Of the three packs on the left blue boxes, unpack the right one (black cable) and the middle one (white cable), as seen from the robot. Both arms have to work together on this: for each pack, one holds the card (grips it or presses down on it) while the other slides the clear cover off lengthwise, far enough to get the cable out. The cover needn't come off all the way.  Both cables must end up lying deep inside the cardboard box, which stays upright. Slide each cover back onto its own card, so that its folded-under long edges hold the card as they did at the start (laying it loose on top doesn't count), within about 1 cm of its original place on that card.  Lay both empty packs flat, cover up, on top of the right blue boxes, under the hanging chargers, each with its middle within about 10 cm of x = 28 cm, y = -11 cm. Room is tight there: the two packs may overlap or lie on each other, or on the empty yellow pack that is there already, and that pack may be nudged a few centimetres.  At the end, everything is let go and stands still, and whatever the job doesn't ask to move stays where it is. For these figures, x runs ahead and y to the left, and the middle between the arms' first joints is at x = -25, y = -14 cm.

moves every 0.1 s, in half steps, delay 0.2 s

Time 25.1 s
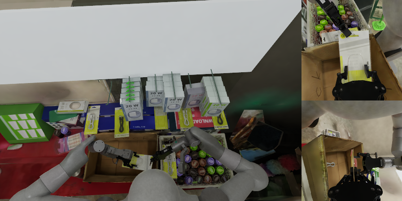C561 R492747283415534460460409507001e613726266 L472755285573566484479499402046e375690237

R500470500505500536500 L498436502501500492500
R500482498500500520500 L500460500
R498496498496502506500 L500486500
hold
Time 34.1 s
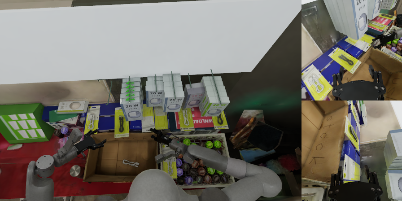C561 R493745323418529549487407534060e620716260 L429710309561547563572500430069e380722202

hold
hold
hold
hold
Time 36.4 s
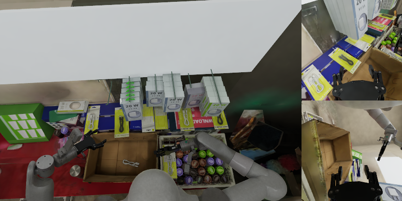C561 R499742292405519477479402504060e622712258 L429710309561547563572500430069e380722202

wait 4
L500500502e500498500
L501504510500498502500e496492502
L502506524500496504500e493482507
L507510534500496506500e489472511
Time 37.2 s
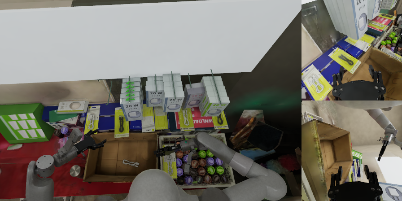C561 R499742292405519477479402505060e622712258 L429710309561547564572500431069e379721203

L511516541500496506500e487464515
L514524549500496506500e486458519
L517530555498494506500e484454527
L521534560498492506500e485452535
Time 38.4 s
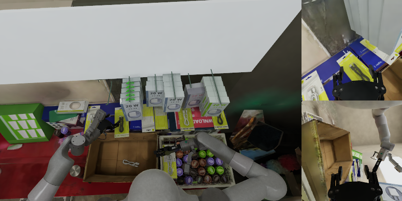C561 R499742292405519477479402505060e622712258 L439728342542552574585505448069e373699224

L518570519488484499500e506492552
L513562513490486501500e506496544
L510558505490488501500e507498536
L508544501492490501500e504500528
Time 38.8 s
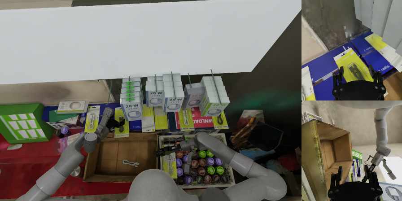C561 R499742292405519477479402505060e622712258 L443740347534557575591502458069e374696234

L504528500494494500500e503502516
L504512498e501502508
hold
hold
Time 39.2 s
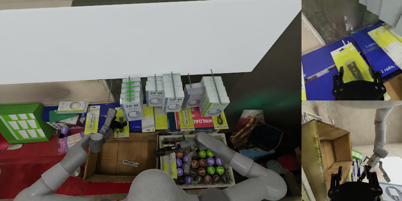C561 R499742292405519477479402505060e622712258 L444749348528561574593500464069e375696239

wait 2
L500502502500486500500
L500506502500472500500
L508510499500470500500
L508512499500472500500
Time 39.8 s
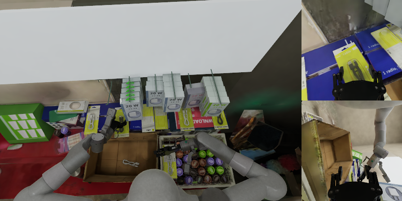C561 R499742292405519477479402505060e622712258 L443749348522561576596500472069e375696241

L508512499498474500500e520472549
L508510499498478500500e522468548
L502504502500482504500
L502508500500488502500
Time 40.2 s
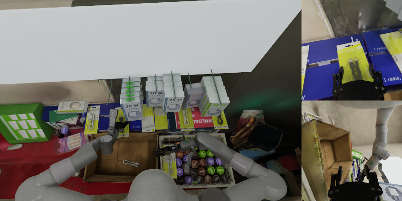C561 R499742292405519477479402505060e622712258 L444751348506562578600499493069e378694250

L504510498500492500500
L502512498500494500500
L502512498500494500500
L500512500498494500500e512486519
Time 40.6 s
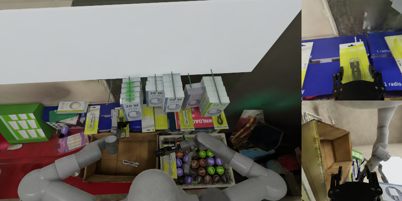C561 R499742292405519477479402505060e622712258 L444752349498561579600500502069e381691255

L502514500498494500500e514484519
L500506502500494502500
L498510500500492502500
L498510500500492500500
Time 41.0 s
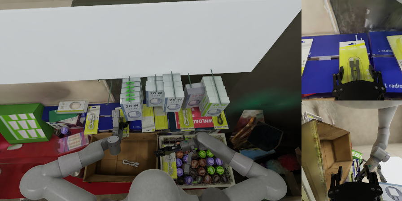C561 R499742292405519477479402505060e622712258 L444754349495562578600500507069e383690258

L500508500
hold
hold
hold
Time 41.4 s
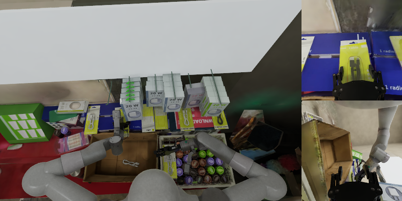C561 R499742292405519477479402505060e622712258 L444756349492562578599500511069e384690261

L500500500500500500471
L500500500500500500471
L500500500500500500479
L500500500500500500495
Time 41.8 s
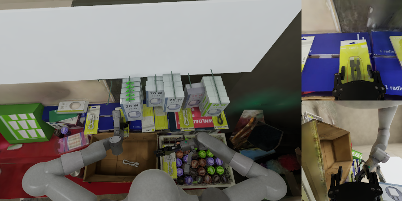C561 R499742292405519477479402505060e622712258 L444756349491562578599500511053e384690261

L500502500500500500495
L500502500500500500495
L500486500500500500505
L500470498
L489460491504514500500
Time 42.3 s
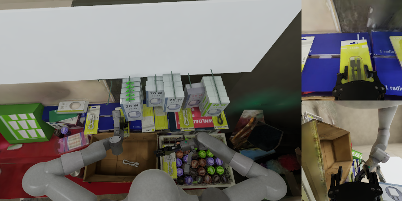C561 R499742292405519477479402505060e622712258 L444756349491562578599500511045e383690260

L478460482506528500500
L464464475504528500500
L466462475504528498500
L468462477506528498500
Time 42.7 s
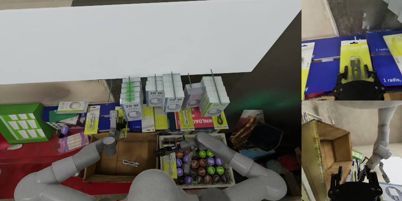C561 R499742292405519477479402505060e622712258 L442749346502561579600500497045e379690249

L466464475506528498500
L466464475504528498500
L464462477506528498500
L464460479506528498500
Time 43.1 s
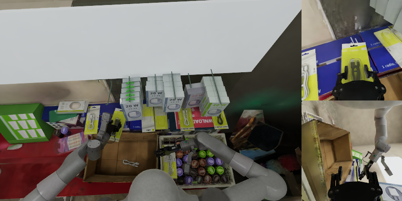C561 R499742292405519477479402505060e622712258 L437743340521559578597500474043e374697228

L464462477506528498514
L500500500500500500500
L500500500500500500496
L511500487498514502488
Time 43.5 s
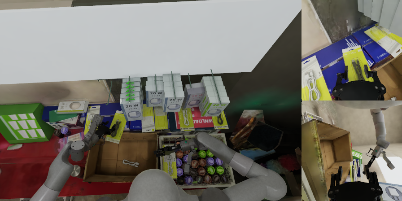C561 R499742292405519477479402505060e622712258 L432737336535556575591500458048e374703216

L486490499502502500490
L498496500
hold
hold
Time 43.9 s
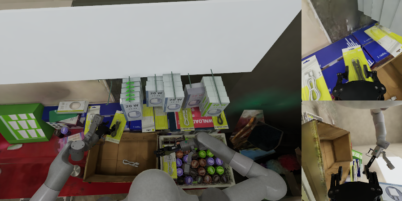C561 R499742292405519477479402505060e622712258 L432737336537557573589500455041e374703216

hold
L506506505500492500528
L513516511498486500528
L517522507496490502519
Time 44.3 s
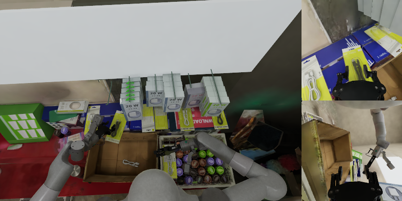C561 R499742292405519477479402505060e622712258 L432737336536557574590500456045e374703216

L515524507496490502500
L513526509496488500500
L517530507494490502500
L510520503496494502500
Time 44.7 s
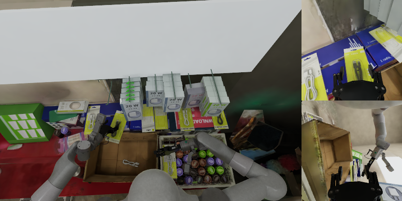C561 R499742292405519477479402505060e622712258 L434740338529558576594500465067e373700221

L508520501498496500500
L504524504498494500500
L508526501496496500500
L508524501496496502500
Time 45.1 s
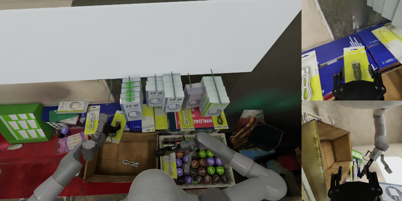C561 R499742292405519477479402505060e622712258 L436743340525559577595500469067e373698225

L506522502498496502500
L508520499498496500500
L504516500
L504514500
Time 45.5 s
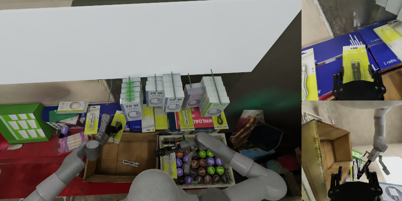C561 R499742292405519477479402505060e622712258 L437747340521560577596500473067e373697228

L500516500
L498516500
L500514498
L502514500
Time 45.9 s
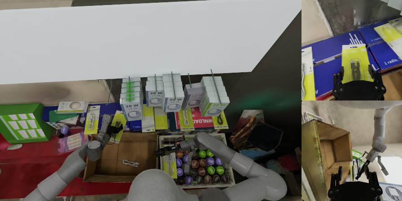C561 R499742292405519477479402505060e622712258 L437750341521560577597500474067e373696230

L502514500498498500500
L500514498
L500512498
L500514500
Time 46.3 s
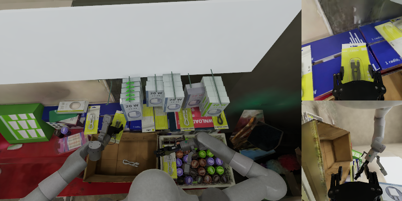C561 R499742292405519477479402505060e622712258 L438752341520560577597500475067e374696231

L500514500
L500514500
L502512498
L502514498
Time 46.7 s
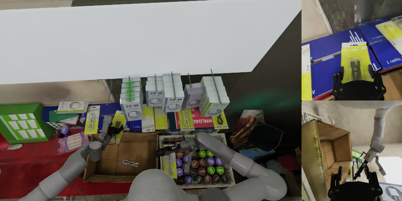C561 R499742292405519477479402505060e622712258 L438753341520560577597500475067e374696231

L500510498
L500508500
L500504500
L500504500
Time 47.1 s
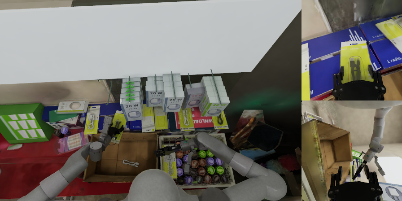C561 R499742292405519477479402505060e622712258 L438755341520560577597500475067e374696232

L500504498
L500504498
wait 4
L500500500500498500473
L500500500500498500473
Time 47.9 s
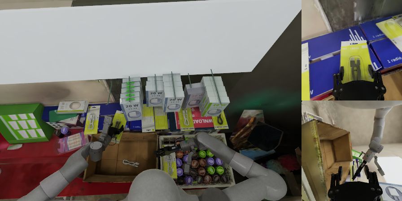C561 R499742292405519477479402505060e622712258 L438755341520561577597500475067e374696232

L502500500500500500481
L500500500500500500495
L500500500500500500495
L500500500500500500495
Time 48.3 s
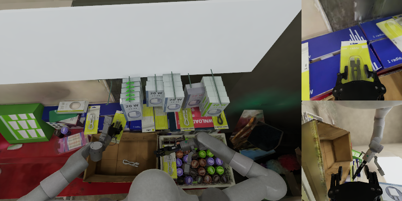C561 R499742292405519477479402505060e622712258 L438755341520561577597500475045e374696232

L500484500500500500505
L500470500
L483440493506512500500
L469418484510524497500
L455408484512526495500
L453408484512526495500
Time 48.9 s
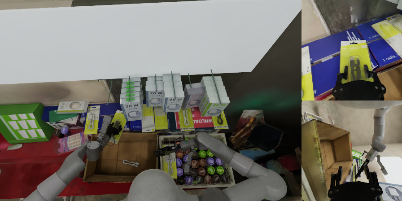C561 R499742292405519477479402505060e622712258 L437749338526561575595500467045e373698227

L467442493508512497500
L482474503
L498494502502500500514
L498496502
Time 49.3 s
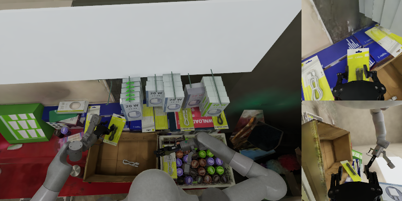C561 R499742292405519477479402505060e622712258 L431736335538556574589500454041e374704215

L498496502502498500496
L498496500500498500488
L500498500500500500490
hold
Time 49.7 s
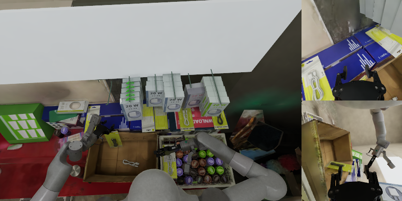C561 R499742292405519477479402505060e622712258 L431736336537556574589500455047e374704215

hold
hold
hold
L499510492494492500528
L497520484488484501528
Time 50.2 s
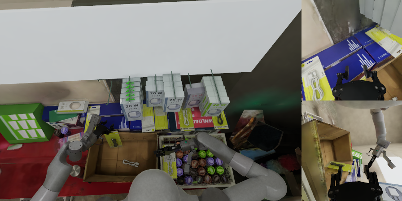C561 R499742292405519477479402505060e622712258 L431735336537556574589500455041e374704215

L500522480486484503519
L501512488492490503500
L503512490492490503500
L501518488488486503500
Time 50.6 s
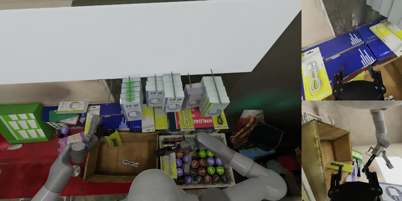C561 R499742292405519477479402505060e622712258 L430739333530562573593498464067e374704215

L503522484486486503500
L503516488490490503500
L503518488490490503500
L501524486488486503500
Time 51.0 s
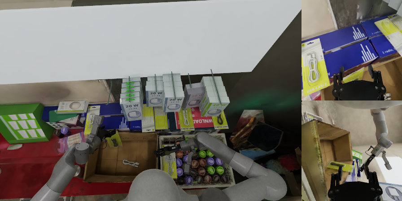C561 R499742292405519477479402505060e622712258 L429742331521568571596497474067e373702217

L503528484488486503500
L503528484488488503500
L503528484488490503500
L503528486490490503500
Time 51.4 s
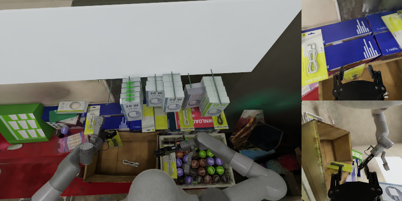C561 R499742292405519477479402505060e622712258 L429747328513573567599497484067e373700220

L503530486488488503500
L501532484488488501500
L501526488492492501500
L501526488492492503500
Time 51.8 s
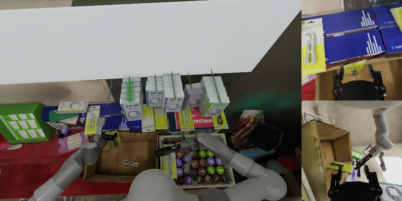C561 R499742292405519477479402505060e622712258 L429752325506578562600497493067e373698224

L503530488492492503500
L503534488490494501500
L501534488490492501500
L499532490492492503500
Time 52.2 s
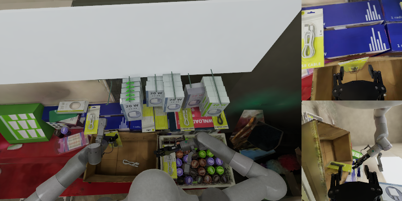C561 R499742292405519477479402505060e622712258 L429756324502580559600498499067e373697227

L501532488492492503500
L501526490492494501500
L501524492494498500500
L498524496
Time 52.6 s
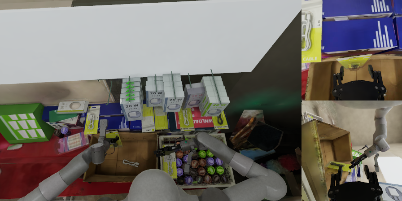C561 R499742292405519477479402505060e622712258 L428762322498583555600499506067e374695231

L500524496498498500500
L502522496
L502520496496498502500
L502518496
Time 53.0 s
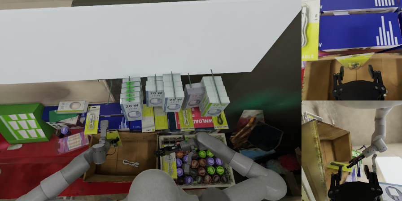C561 R499742292405519477479402505060e622712258 L428766321497585553600499508067e374695233

L500516496
L498516496
L500514496
L500514496498498500500
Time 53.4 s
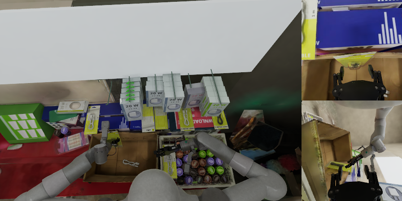C561 R499742292405519477479402505060e622712258 L429769321495585552600500508067e374695235

L502512496
L500512496
L500512498
L500512498498498500500
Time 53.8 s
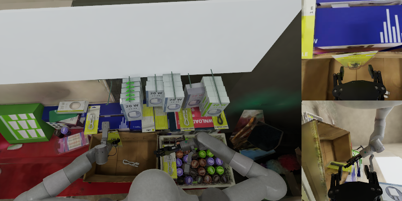C561 R499742292405519477479402505060e622712258 L429771321495585552600500509067e374695236

L502512498
L500514496
L500514496
L500512496498500500500
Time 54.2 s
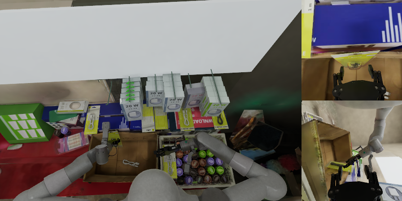C561 R499742292405519477479402505060e622712258 L429772321495586552599500510067e374695236

L500512498
L500508498
L502506498
L502504498
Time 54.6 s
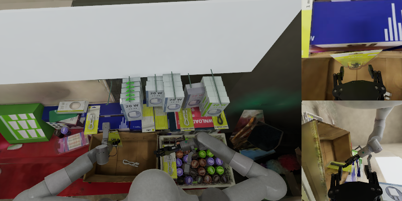C561 R499742292405519477479402505060e622712258 L428774320494586551599500510067e374695237

L502502498
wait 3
L500510498
L500518498498500500500
L500522498
L500518500
